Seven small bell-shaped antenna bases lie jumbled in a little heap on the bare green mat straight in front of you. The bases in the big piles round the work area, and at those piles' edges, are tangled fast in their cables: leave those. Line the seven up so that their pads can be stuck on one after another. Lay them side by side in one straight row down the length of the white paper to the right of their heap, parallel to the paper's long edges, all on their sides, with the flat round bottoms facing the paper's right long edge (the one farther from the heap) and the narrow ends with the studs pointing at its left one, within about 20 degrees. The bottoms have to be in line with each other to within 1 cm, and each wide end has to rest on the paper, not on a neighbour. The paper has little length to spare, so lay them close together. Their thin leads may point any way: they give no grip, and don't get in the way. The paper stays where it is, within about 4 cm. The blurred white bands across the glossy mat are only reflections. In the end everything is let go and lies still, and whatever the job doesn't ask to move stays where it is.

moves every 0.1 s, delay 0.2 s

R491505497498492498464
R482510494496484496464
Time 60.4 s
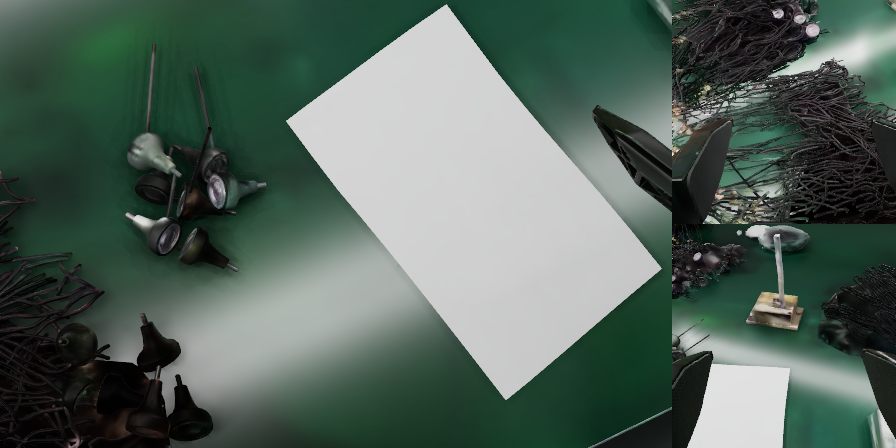C582 R545630290433526569572505569082e560639224 L418632243505557582600497496082e435632185

R476513492494479494477
R475514490494478494495e518487503
R475514490494478494500e519485504
R472513489495477495500
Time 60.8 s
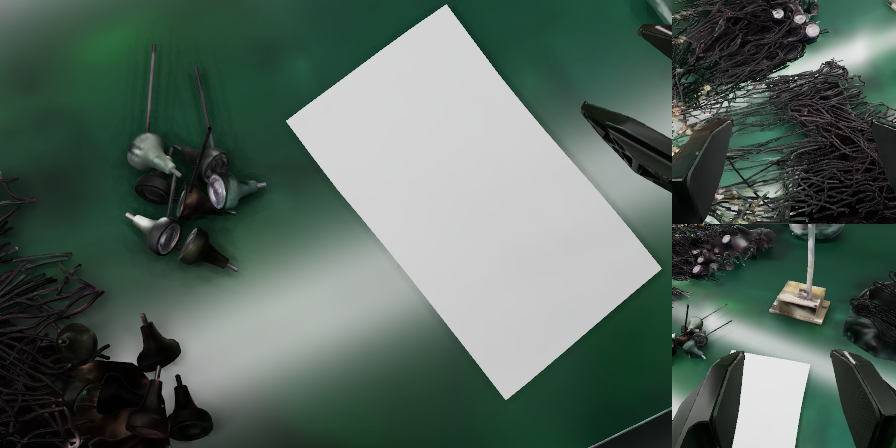C582 R539633288424533555560504580047e563638225 L418632243505557582600497496082e435632185

R473512491496477495500
R475512491496477494500
R477512491497477493500e512483517
R478513491497478492500e511481518
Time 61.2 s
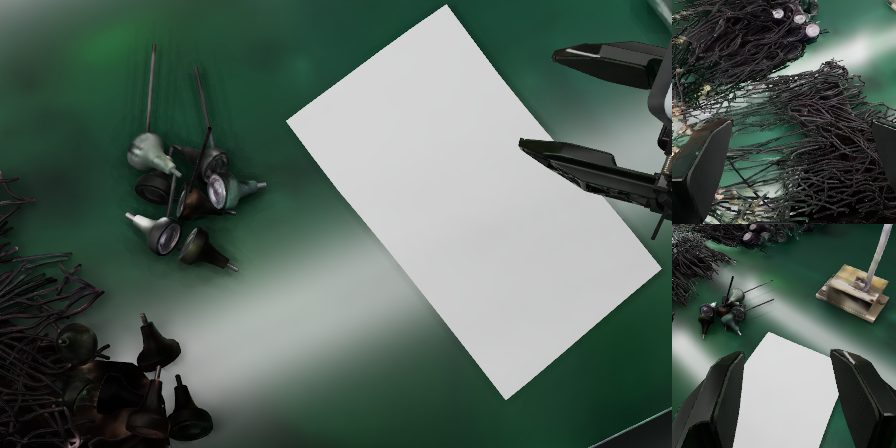C582 R530637285415542531536505593046e568633229 L418632243505557582600497496082e435632185

R477511490497478494500
R477510492498479495500
R480510492499478493500
R482511493500478492500e498484525
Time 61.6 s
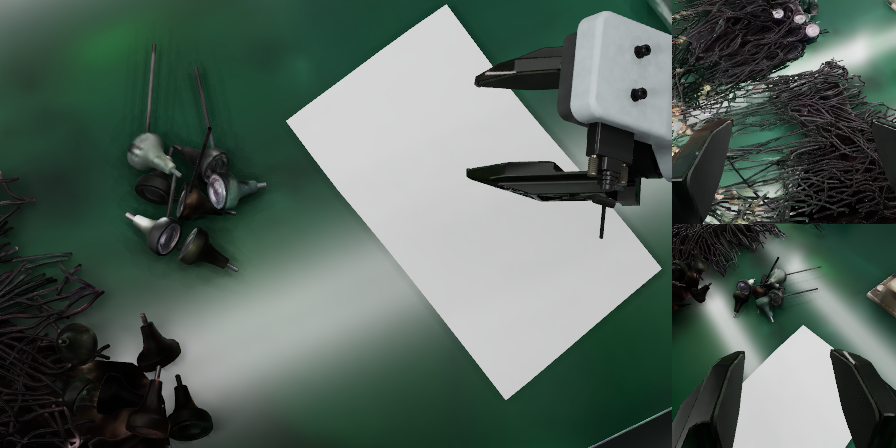C582 R522642282414551506510506599046e570628236 L418632243505557582600497496082e435632185

R483512493500479491500e497482525
R482510492500479492500
R480509492500478494500
R483509493502478493500
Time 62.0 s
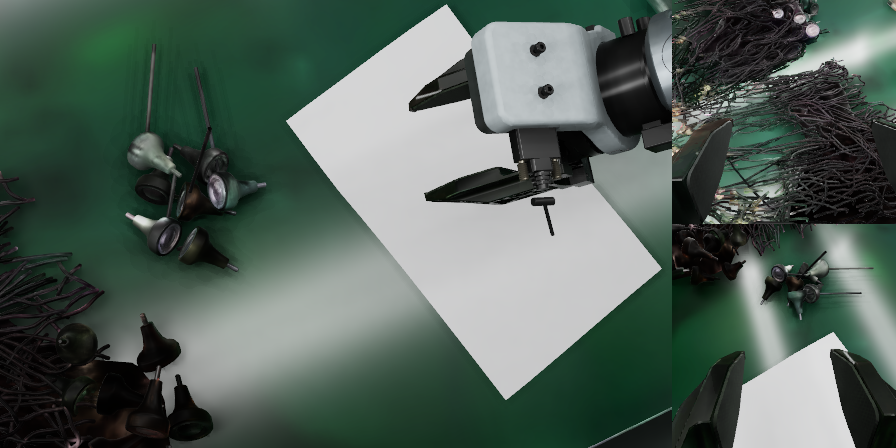C582 R515646280422560483483506598046e568623245 L418632243505557582600497496082e435632185

R485510495503479492500e485489523
R486510495504479492500e485485523
R486510494503479492500
R485508494503479494500
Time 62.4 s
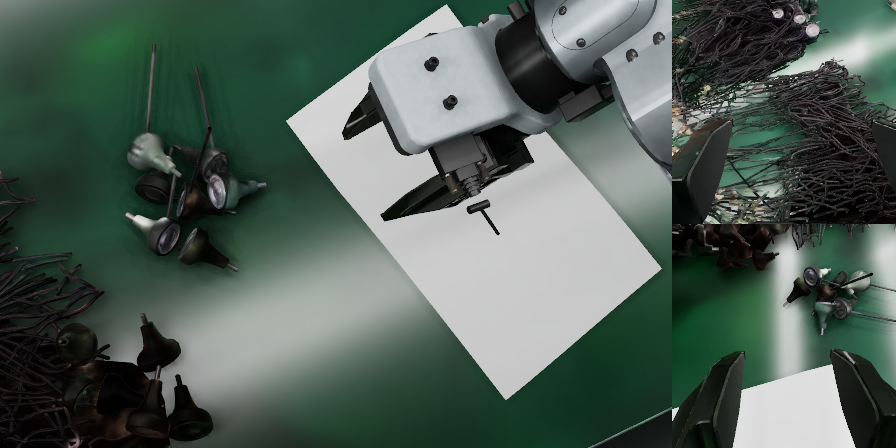C582 R508649277435568465458506590046e562620253 L418632243505557582600497496082e435632185

R485507495504479495500
R485506494504479495500
R486505495505479496500
R486505495505479496500
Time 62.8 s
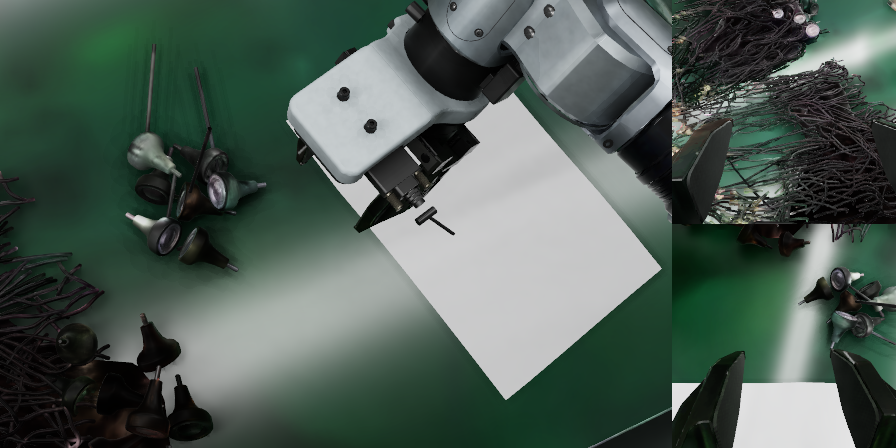C582 R503653275453575454436507576046e556616260 L418632243505557582600497496082e435632185

R487504496506479497500
R487503497507479497500
R487503496507479497500
R487502498507479498500
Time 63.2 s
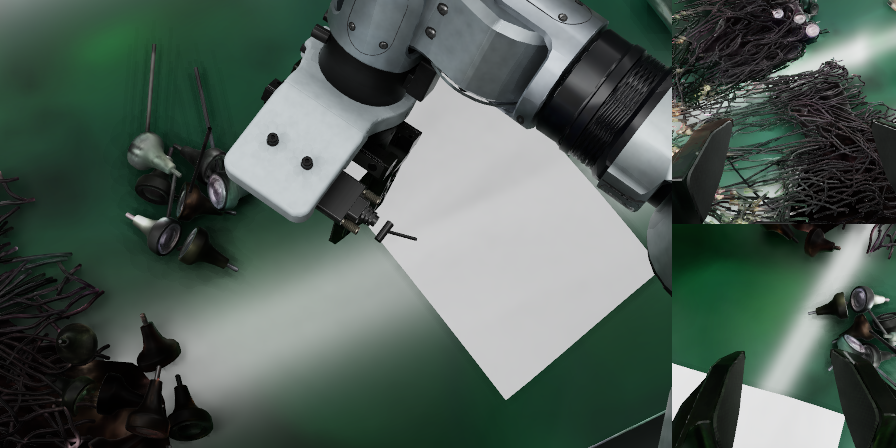C582 R498655272472581449418507556046e547612265 L418632243505557582600497496082e435632185

R488502499507479499500
R489502499507479499500
R488501499508479500500
R489501500509480500500
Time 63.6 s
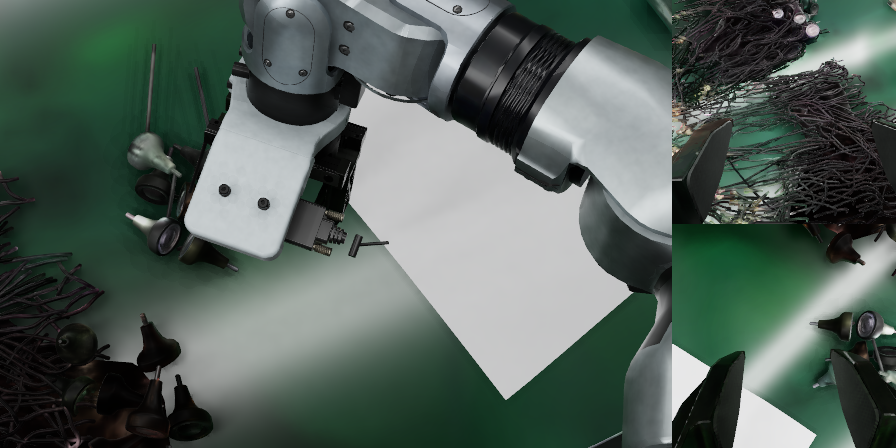C582 R495658270489586450406507532046e538609268 L418632243505557582600497496082e435632185

R489500501510480501500
R489499502510479502500
R489499502509479503500
R490499502509479503500e480487499
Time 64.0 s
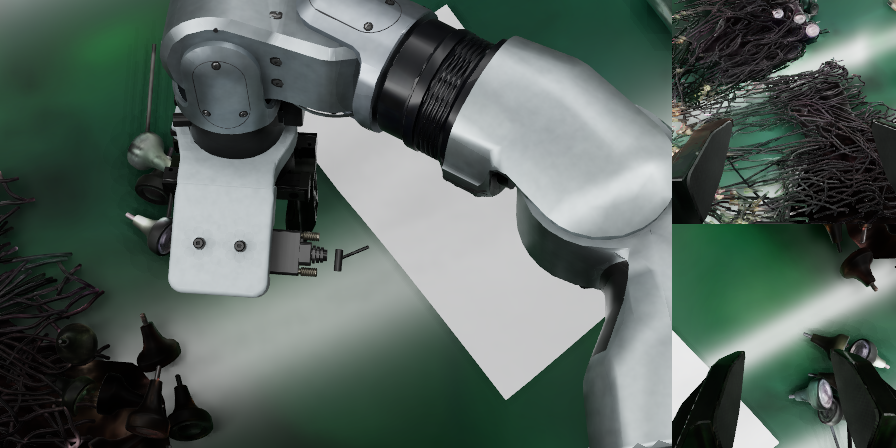C582 R491660268503590457400506506046e530608268 L418632243505557582600497496082e435632185

R490498503510479503500e482485499
R491498501509479504500
R491500499507479504500
R492499501508478505500
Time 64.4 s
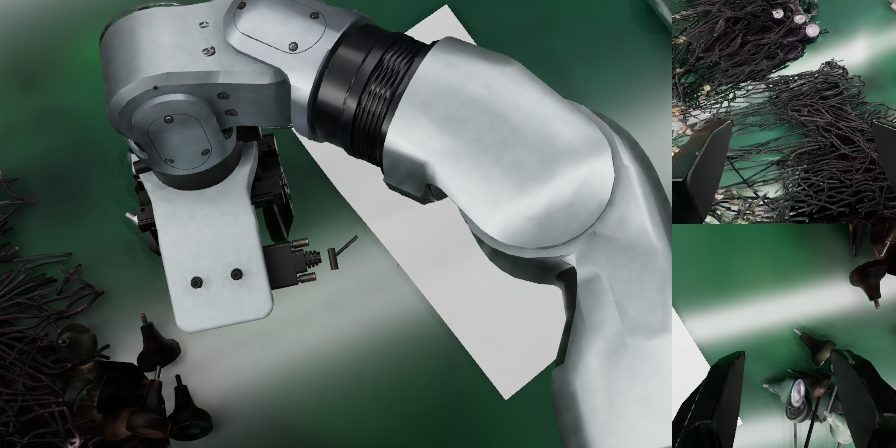C582 R489661268511594468402505479046e524605267 L418632243505557582600497496082e435632185

R490497502508478506500
R492497503509479506500e491485499
R491497501508478507500e492485499
R493498501508478506500
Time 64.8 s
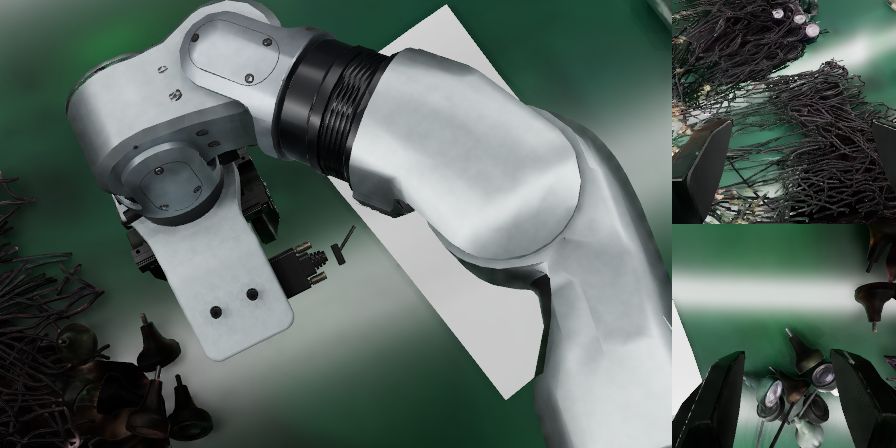C582 R487662267514597479411503455046e521604266 L418632243505557582600497496082e435632185

R495499501507478507500
R493497502507477508500
R491494501506477509500
R492494502506478509500
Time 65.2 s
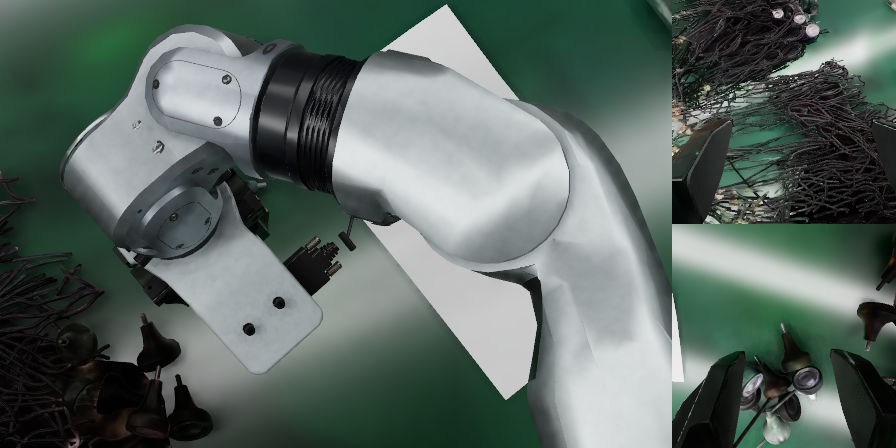C582 R487663266513599489426502433046e520601267 L418632243505557582600497496082e435632185

R493494502505478510500
R493495502504478510500
R493494503503485507500
R493494503502493505500
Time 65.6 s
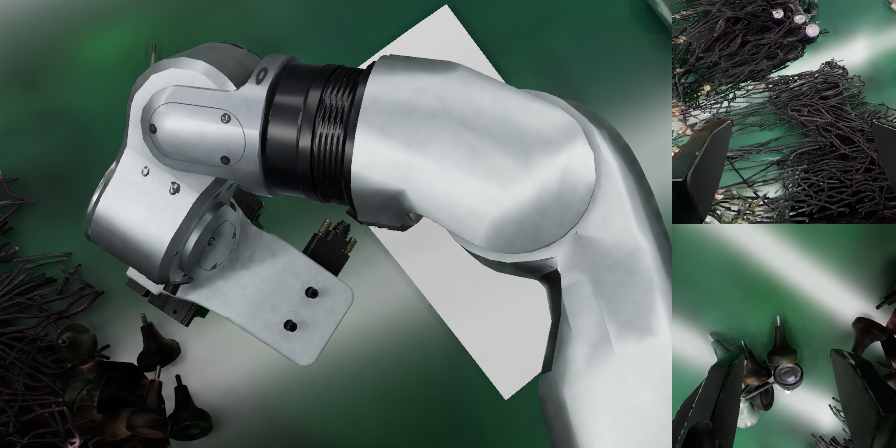C582 R487663266506600497447500415046e522601267 L418632243505557582600497496082e435632185

R493494503501499503500
R493494502501501503500
R494494502
R494494502
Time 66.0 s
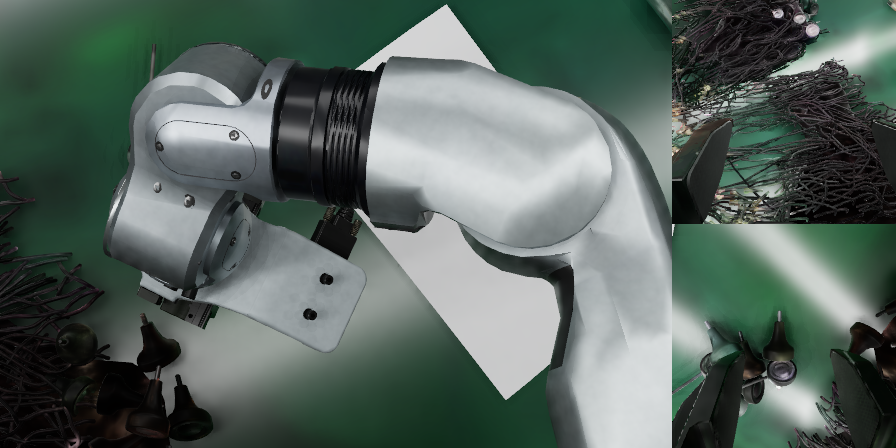C582 R486663266503600499456500410046e523601267 L418632243505557582600497496082e435632185

R494495501
R496496500
R498498500
hold
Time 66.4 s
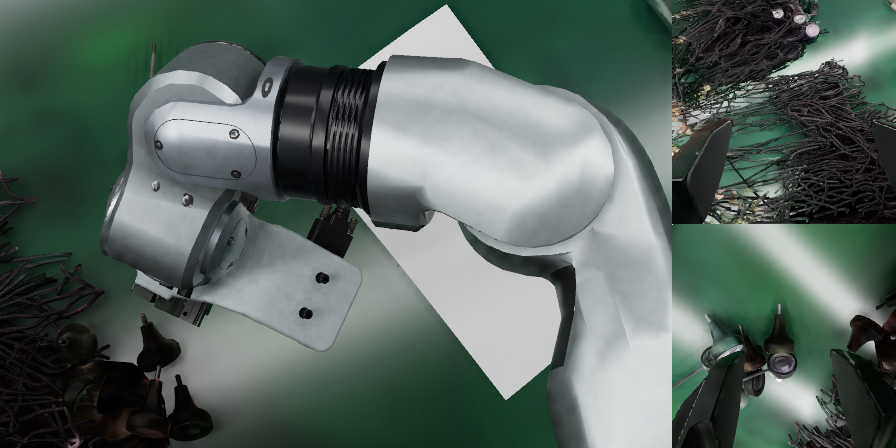C582 R485662266501600500455500411046e523601267 L418632243505557582600497496082e435632185

hold
hold
R498506504500500500478
R496512507500501500478
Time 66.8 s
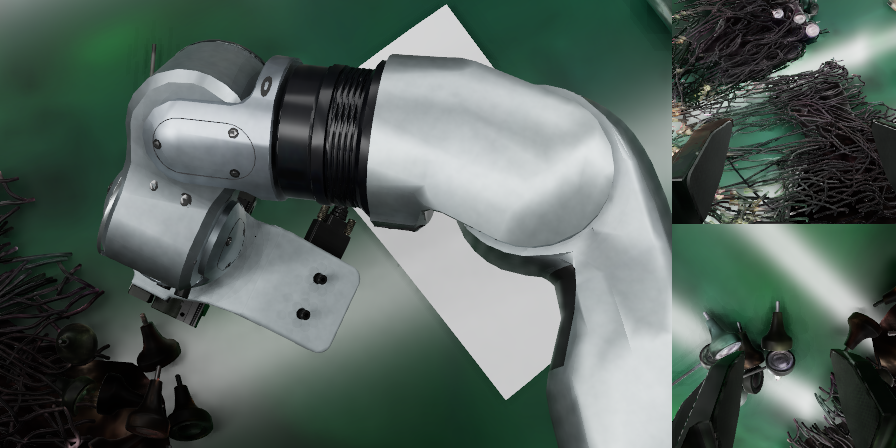C582 R485662266501600499455500411046e522601267 L418632243505557582600497496082e435632185

R497526508501501500489
R501537506
R502534504
R502524506
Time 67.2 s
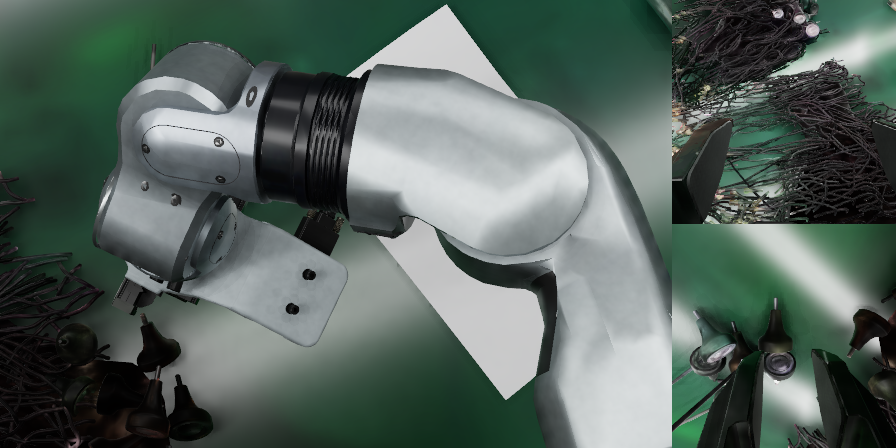C582 R484667267500600498454498411025e521604266 L418632243505557582600497496082e435632185

R502519505
R503515503
R504511502
R504507501501499498481
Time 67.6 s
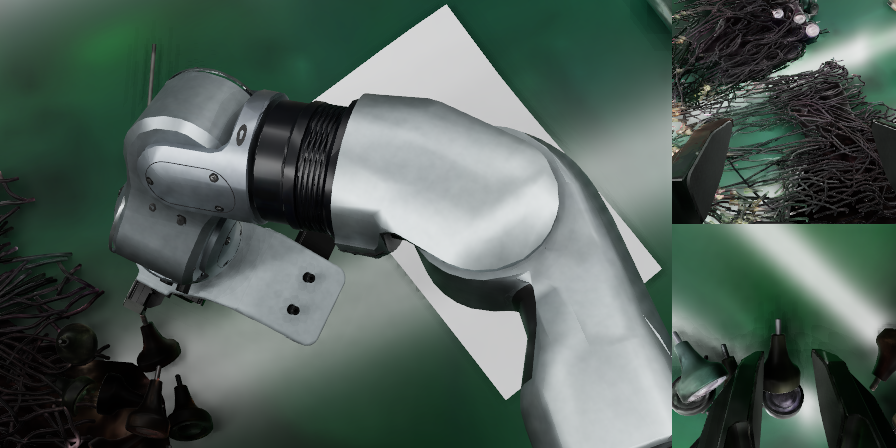C582 R483675268499600498454498411025e519609265 L418632243505557582600497496082e435632185

R504506500500499498481
R504505500500499498492
R504505499501499498495
R504505500501499498495
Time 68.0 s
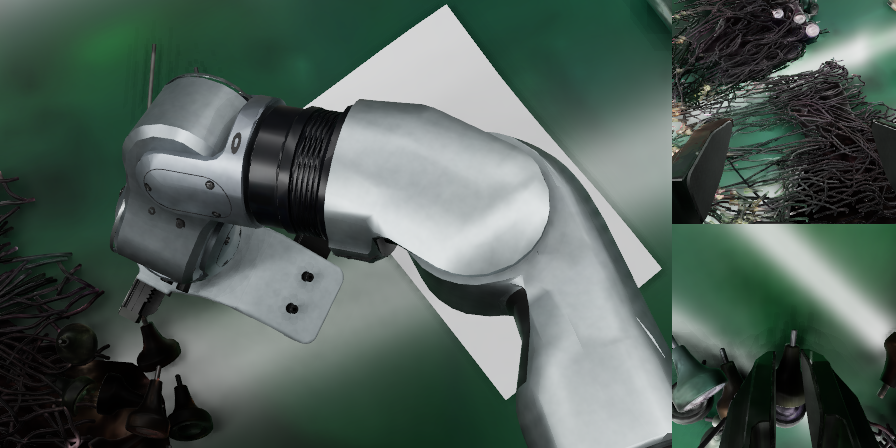C582 R483676268499600498454498411012e519609265 L418632243505557582600497496082e435632185

R504504499501499498495
R504494500
R504484499
R503469499
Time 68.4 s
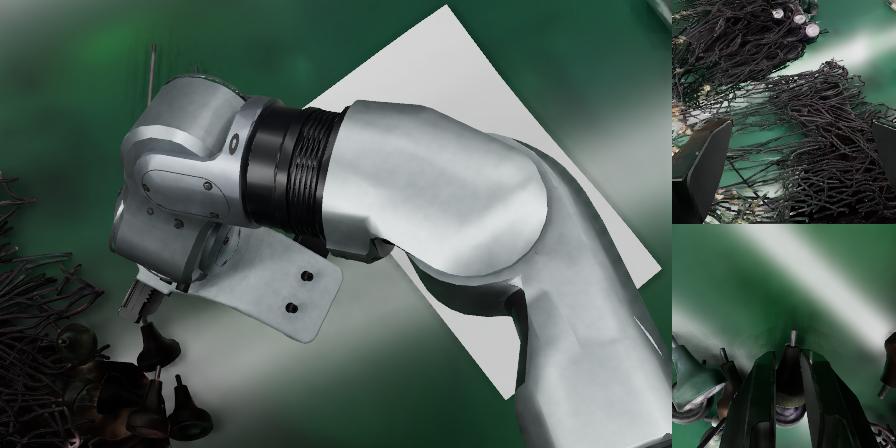C582 R483676268500600499454499411012e519609265 L418632243505557582600497496082e435632185

R499458496
R499470495
R499487493
R499498495
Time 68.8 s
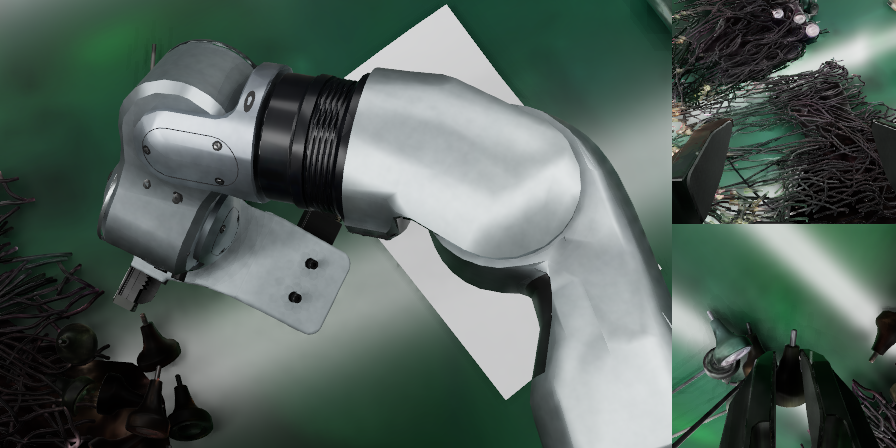C582 R484666270501600501454502411012e520604266 L418632243505557582600497496082e435632185

R499498499
R499499499
hold
hold
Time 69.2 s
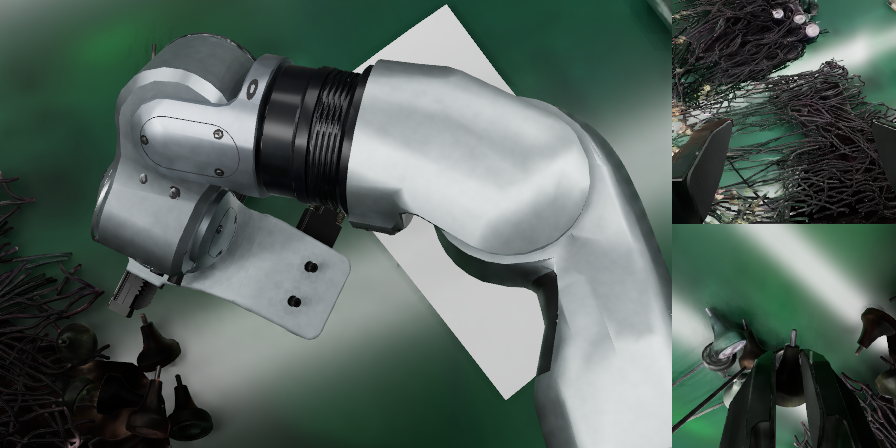C582 R484665268502600500454501411012e521603267 L418632243505557582600497496082e435632185

hold
hold
R508499500500508501490
R516499501501516502490
R521500500501522503490
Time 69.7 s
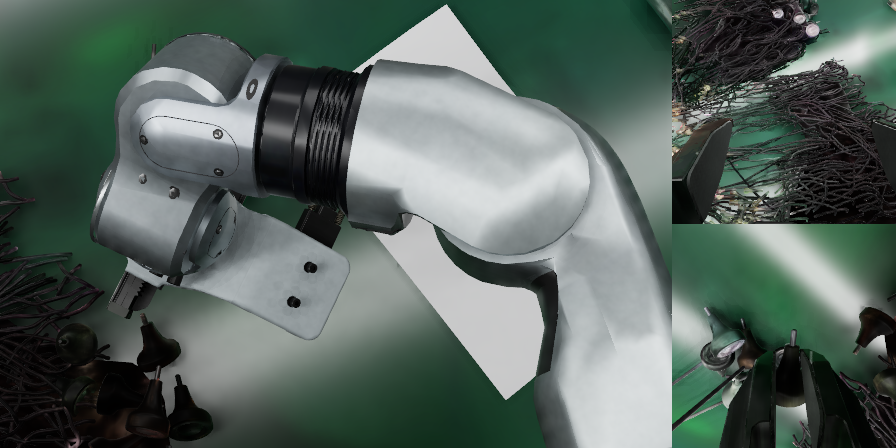C582 R484664268501600500453501412012e522603267 L418632243505557582600497496082e435632185

R520502495500522502490
R520502496500522502490
R520502497501522502490
R520501498502522502490
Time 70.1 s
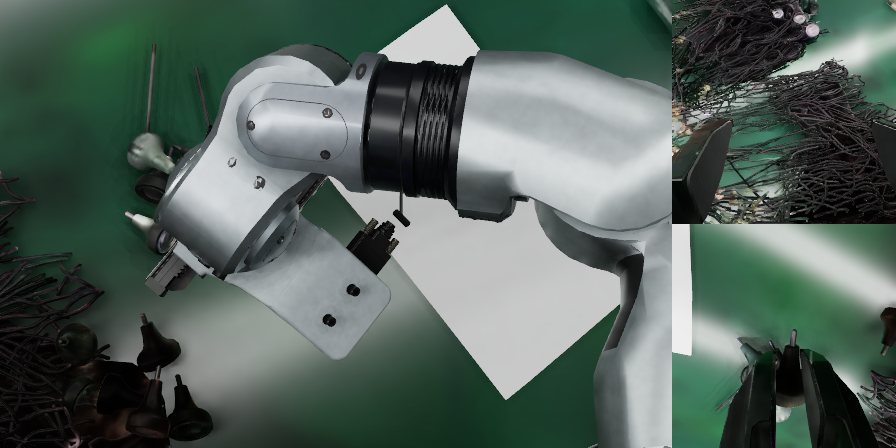C582 R492664269499600502433500426012e533604269 L418632243505557582600497496082e435632185

R519500498502522503490
R519500499502523502490
R520500501502523502490
R520500500502523502490
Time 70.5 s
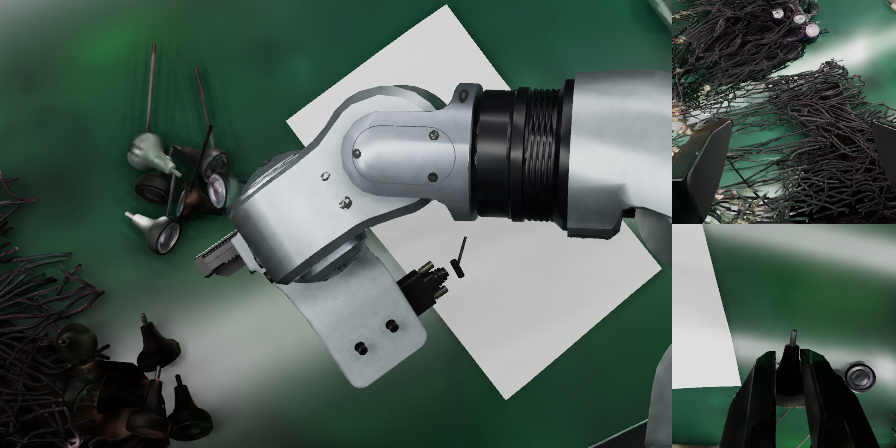C582 R500665270498600505415501447012e544605268 L418632243505557582600497496082e435632185

R521500500503522502490
R522500500503523501490
R522500501503522501490
R522500501504523501490
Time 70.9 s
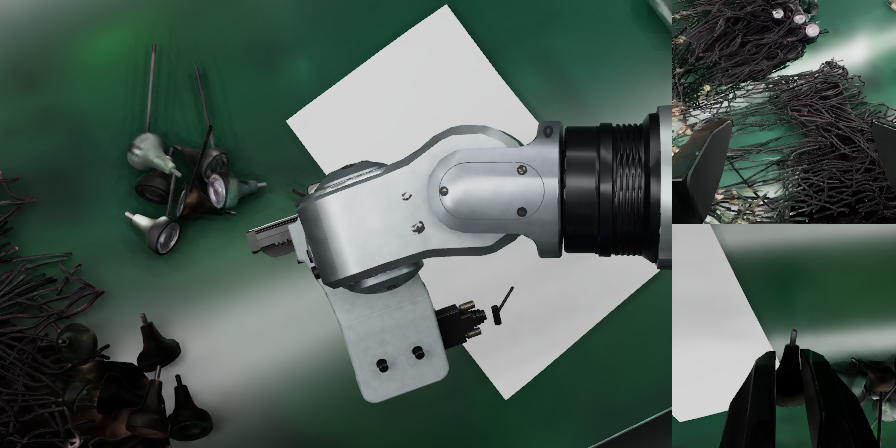C582 R507665270498600508404500473012e553606265 L418632243505557582600497496082e435632185

R522501501504523501490
R522501500504522501490e516495491
R523501500504522500490e515494491
R524502498503522499490
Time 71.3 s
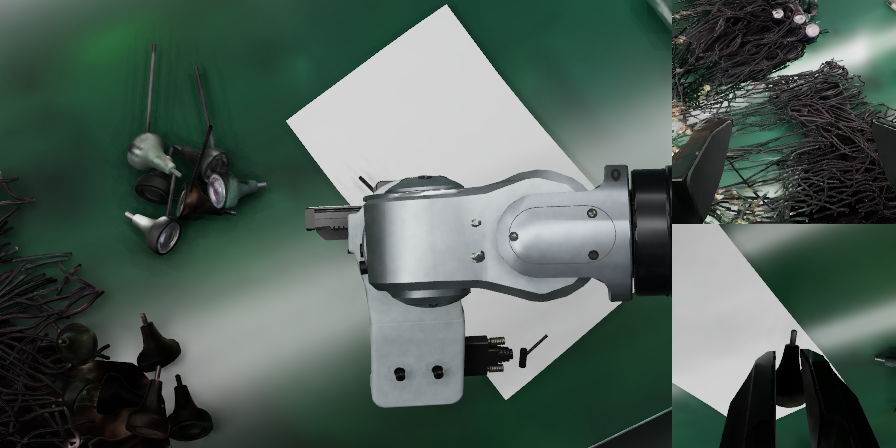C582 R515665270500599511400500501012e560605261 L418632243505557582600497496082e435632185

R524503496503523499490
R525503495503523499490
R525502494503523499490
R523501492503522499490
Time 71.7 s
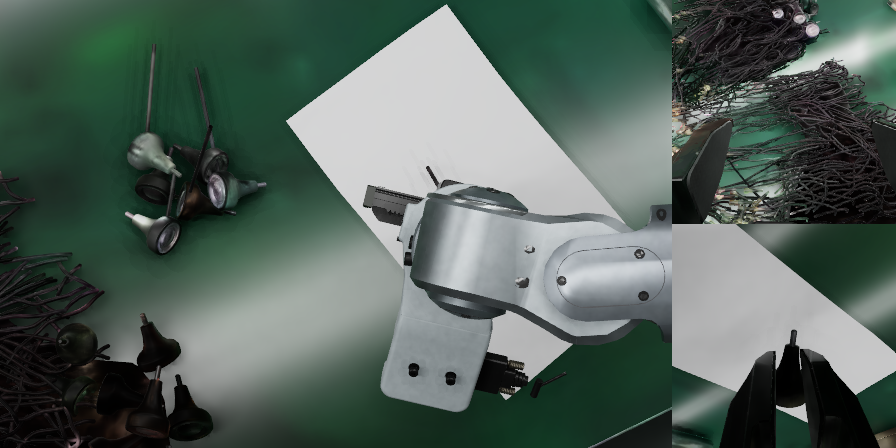C582 R523665270505599514404500529012e565604258 L418632243505557582600497496082e435632185

R522501491504522498490
R520501488504523498490
R520501486503523498490
R518501483503523498490
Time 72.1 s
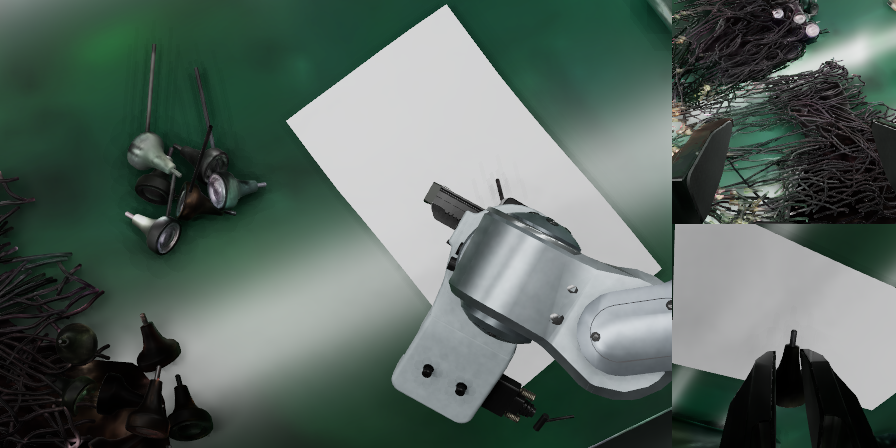C582 R531665267511598516416501554012e568605255 L418632243505557582600497496082e435632185

R516501482503523498490
R512506480502523498490e486514509
R511509480502523498490e477512516
R511509483500516497490
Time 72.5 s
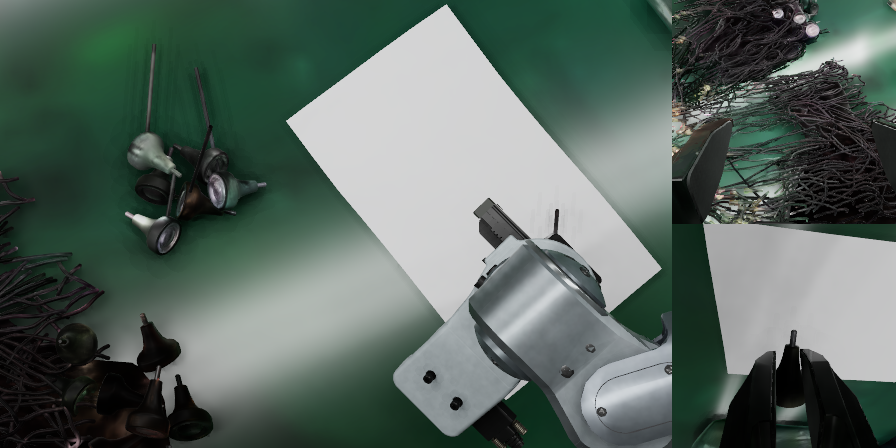C582 R536665263517597515434500575012e567609255 L418632243505557582600497496082e435632185

R511512487499509497490
R508513492498503498490
R504514496
R503511497
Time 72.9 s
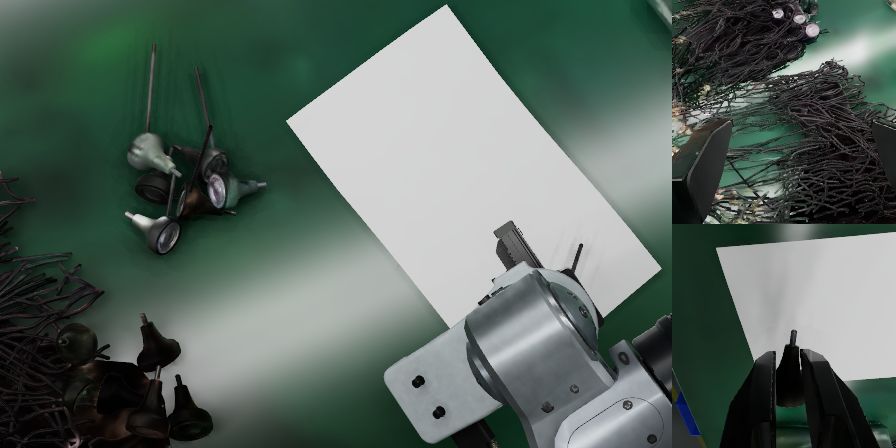C582 R538668259522597514447500585012e561612259 L418632243505557582600497496082e435632185

R502510497
R501509496
R501510495
R502510495
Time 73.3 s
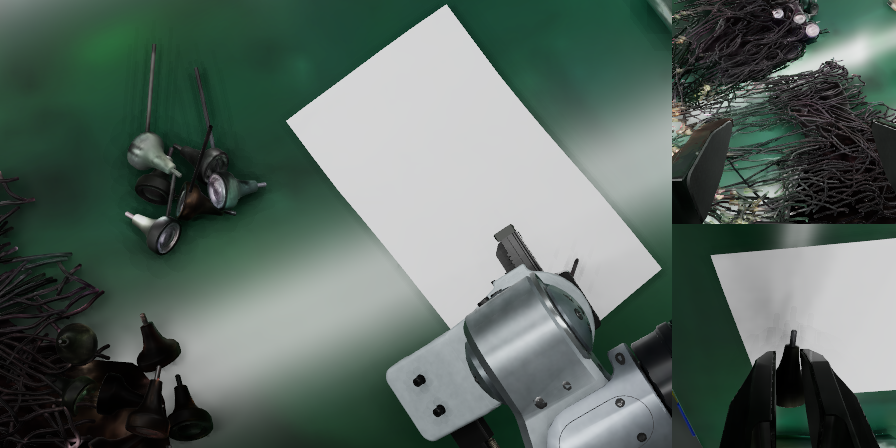C582 R538672259522597513448500585012e562614257 L418632243505557582600497496082e435632185

R502507496
R502504496
R502502496
R502502495
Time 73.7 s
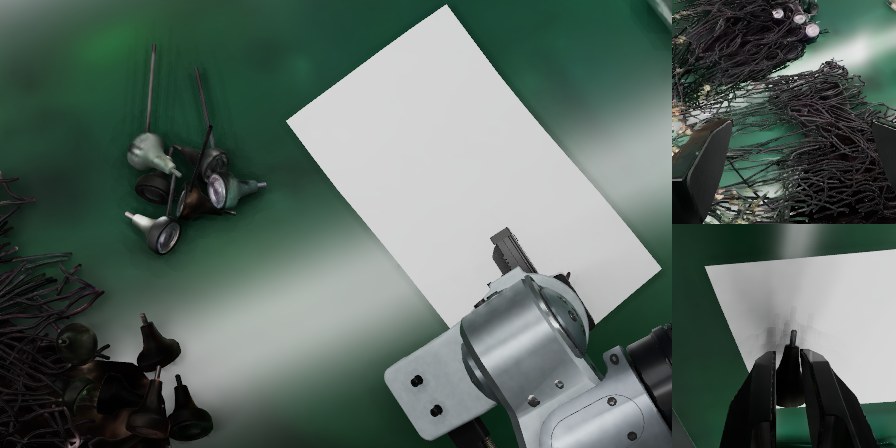C582 R538674259522597514448500585012e562616256 L418632243505557582600497496082e435632185

R502502495
R503502495
R502501496
R501500497
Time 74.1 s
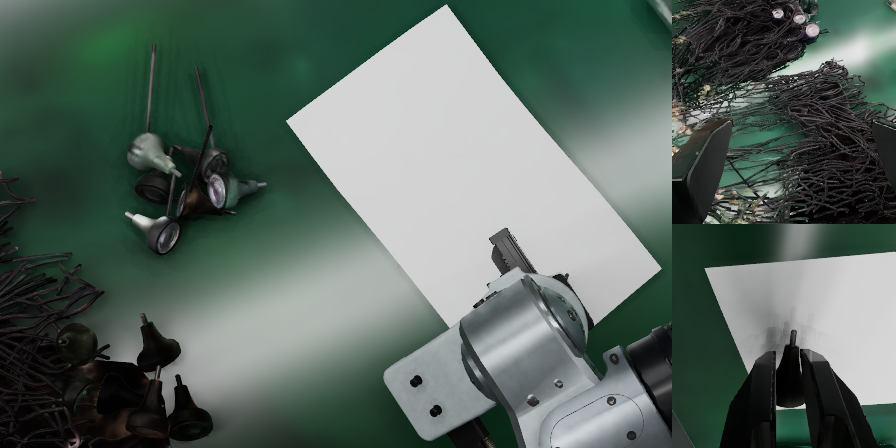C582 R538674259522597513448500585012e562616256 L418632243505557582600497496082e435632185

hold
hold
hold
hold
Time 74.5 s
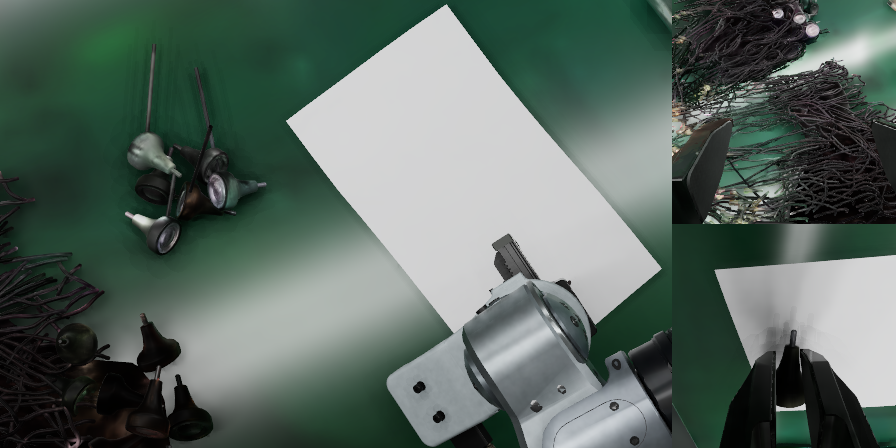C582 R538675258522597513448501585012e563616256 L418632243505557582600497496082e435632185

R502500501
R504500501
R503500501
R501501501
R500501500500500500514
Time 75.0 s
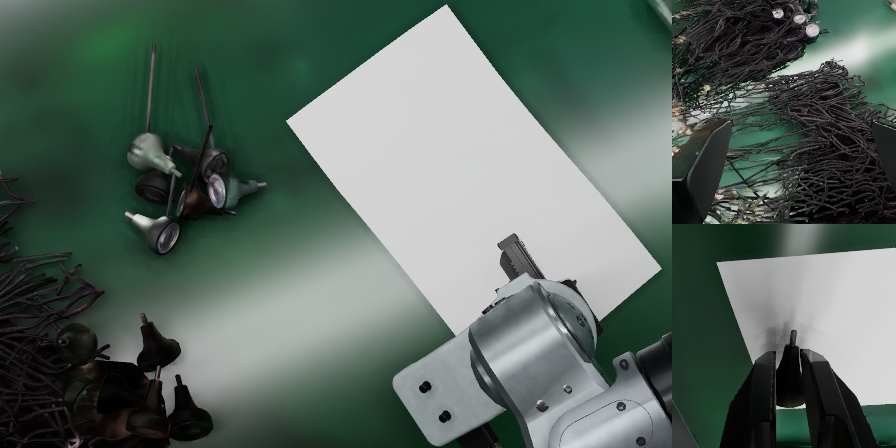C582 R539675258522597513447501585012e563616255 L418632243505557582600497496082e435632185

R500501500500500500510
R501500500500500500507
R500500501
hold
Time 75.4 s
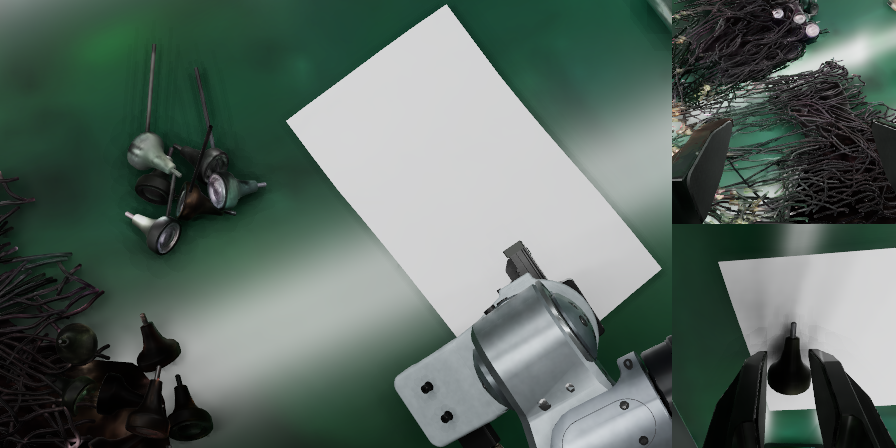C582 R539675258522597513447501585022e564616255 L418632243505557582600497496082e435632185

hold
R500495499
R500488500
R500482500
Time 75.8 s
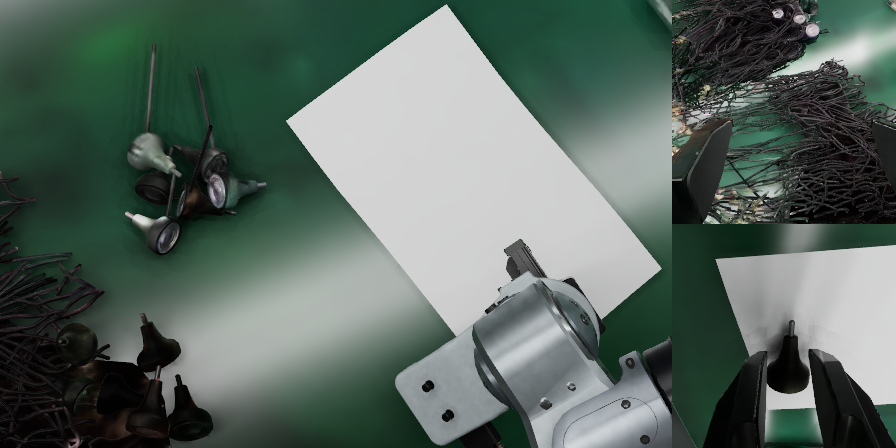C582 R539675258522597513447500585022e564615255 L418632243505557582600497496082e435632185

R500479500
R490484503500492500500
R481489507500484500500
R476494509499478500500
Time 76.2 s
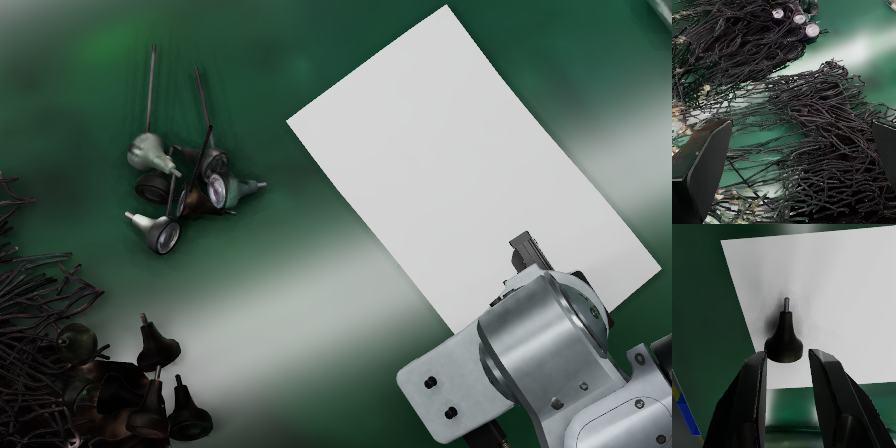C582 R539669259522597514447500584022e563612257 L418632243505557582600497496082e435632185

R477496510499476500500
R476496511499476500500
R474496512500476501500e488485511
R475496512499477500500e487483511
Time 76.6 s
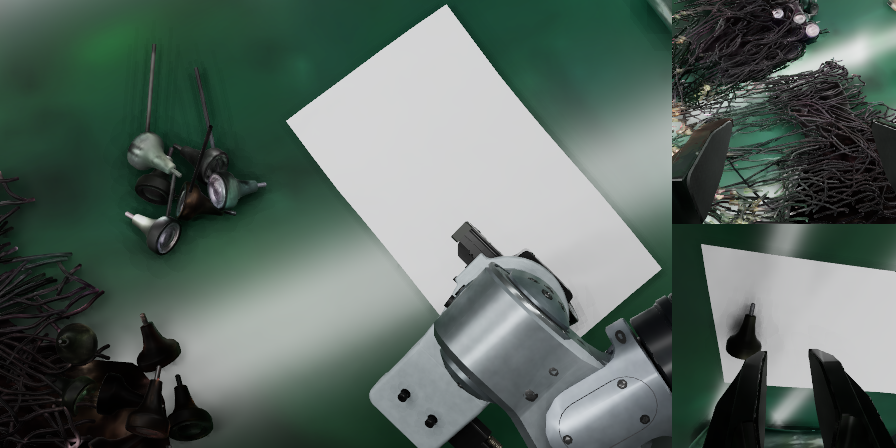C582 R531666262517597517427501569022e560609260 L418632243505557582600497496082e435632185

R478498509498477499500
R481500506497477498500
R478498509499476500500
R477497510499476501500
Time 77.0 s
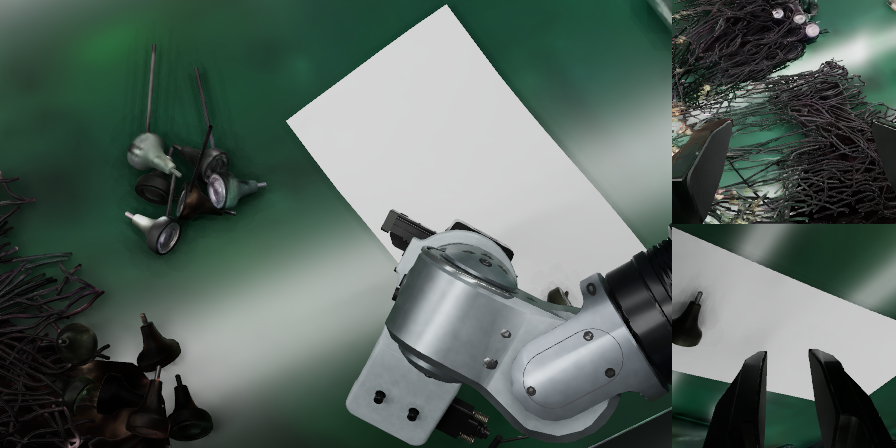C582 R523665266512597521411501545022e557604263 L418632243505557582600497496082e435632185

R478497510499477501500
R478497510499477501500
R478498510500477501500
R479498510500476500500
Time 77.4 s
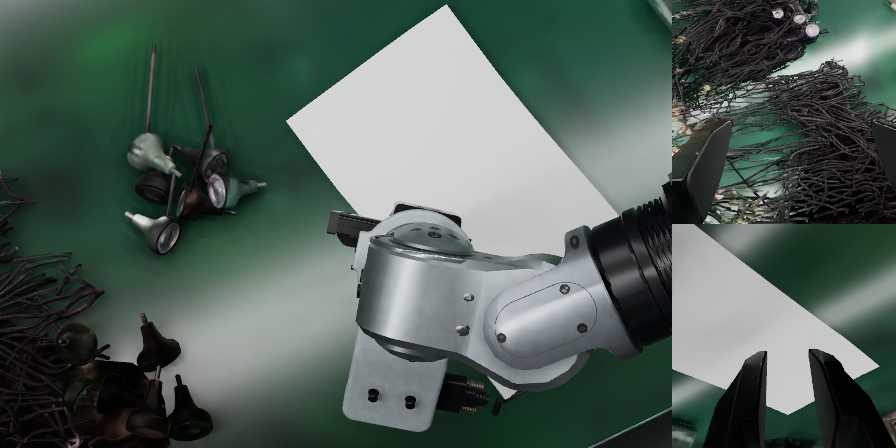C582 R516664269505597522402501518022e555601265 L418632243505557582600497496082e435632185

R480498510500476500500
R482498510499477500500
R484498509499477500500
R484498509499477500500
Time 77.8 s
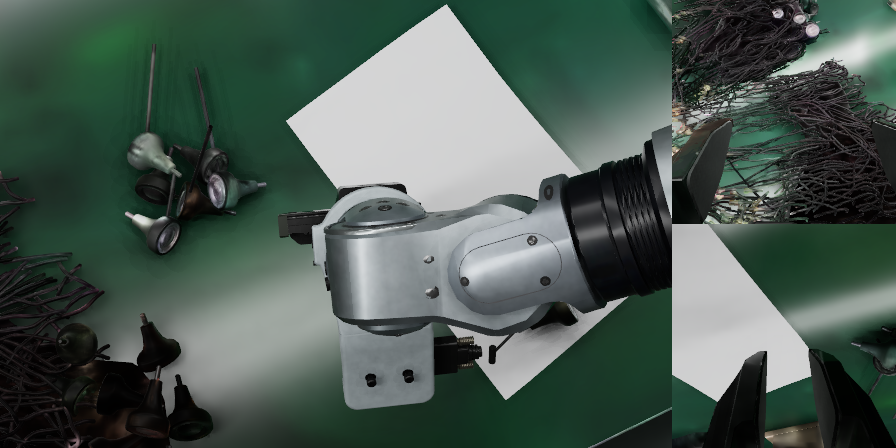C582 R508664272498598522401500489022e552598266 L418632243505557582600497496082e435632185

R484498509500477500500
R485498510501477500500
R486497510501477500500
R487497510501477500500
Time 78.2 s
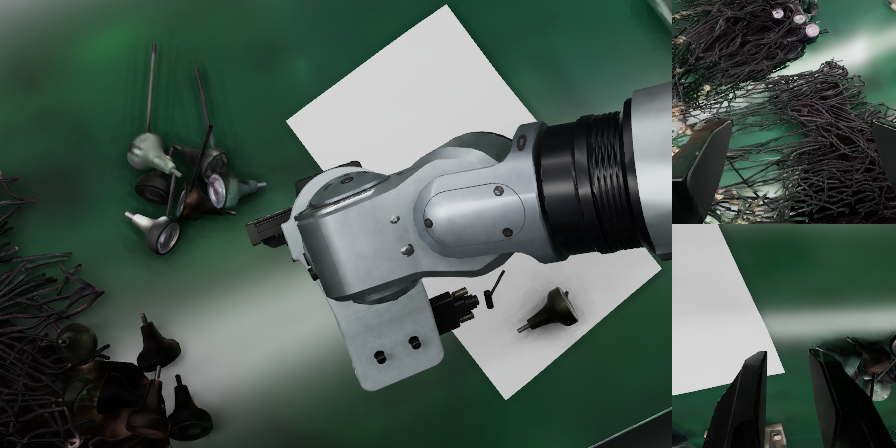C582 R503664274492598517408499461022e548596267 L418632243505557582600497496082e435632185

R487497510501477499500
R488497510501477499500
R489497511501477500500
R491497511501477500500
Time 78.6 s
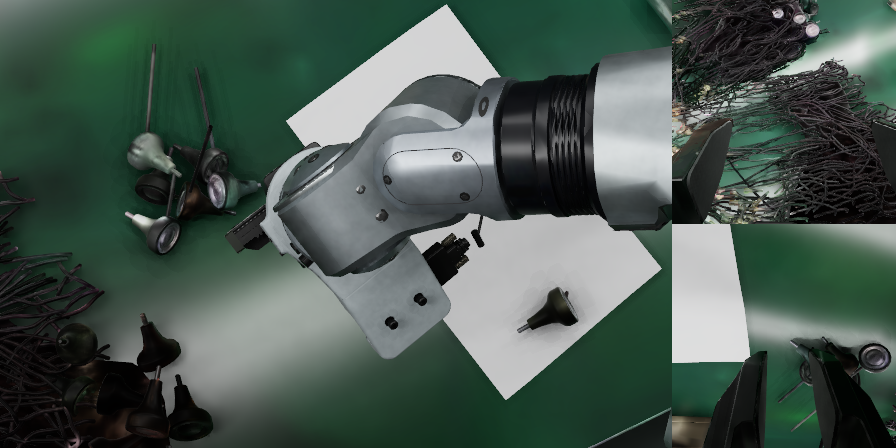C582 R499664275488598513423499437022e544594268 L418632243505557582600497496082e435632185

R490496511502477500500
R491496511502477500500
R491496511502477500500
R493496511503478499500
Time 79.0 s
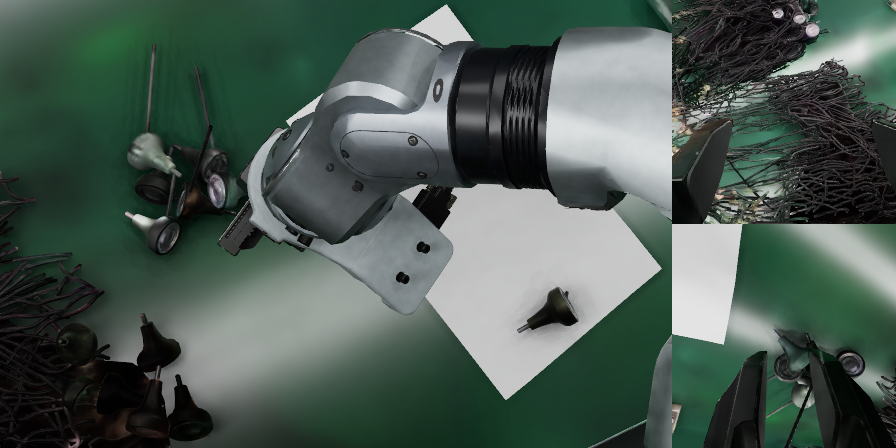C582 R496665276484598508444498417022e539593269 L418632243505557582600497496082e435632185

R493496511503478499500
R493495511503478500500e493499500
R493495511503477500500e494499500
R492494511503477501500
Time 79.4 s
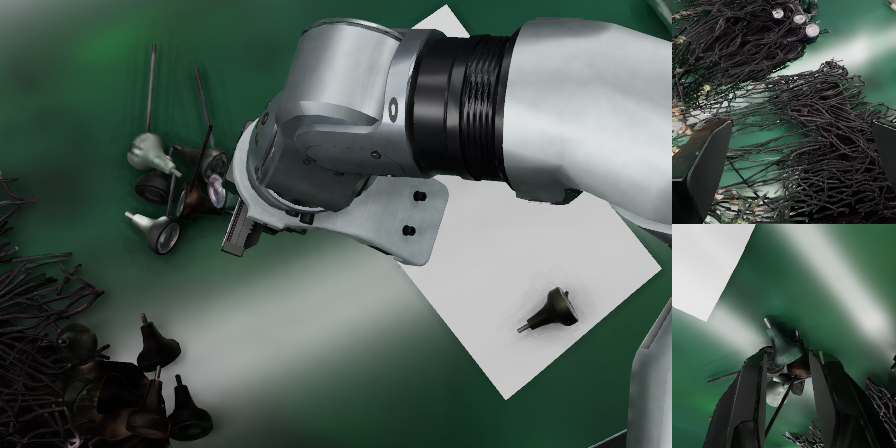C582 R494665277484599502469497405022e535592269 L418632243505557582600497496082e435632185

R492494509503477501500
R494494510504477501500
R495495509503477501500
R495496507503476500500
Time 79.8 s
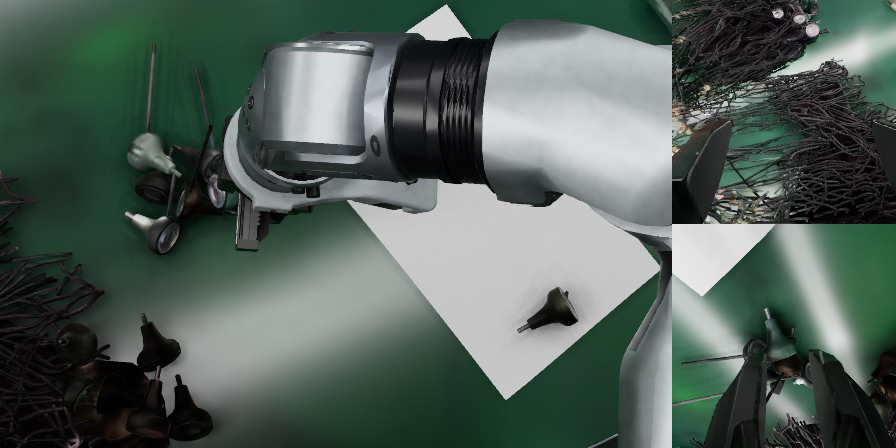C582 R492665278484599497496496400022e533592269 L418632243505557582600497496082e435632185

R495496507503476500500e490487497
R496495508504484501500e491487498
R497495508503493501500
R499497507
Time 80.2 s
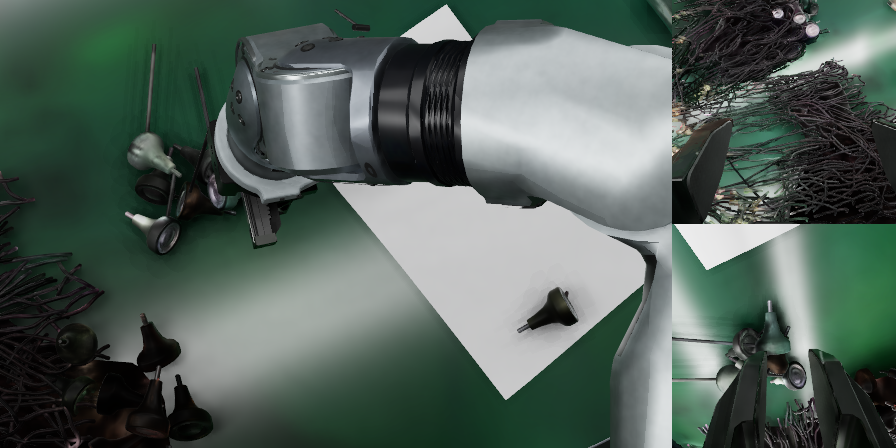C582 R491665278485599493524497403022e531590269 L418632243505557582600497496082e435632185

R497495507
R496494508503501502500
R496494508503501502500
R497496506
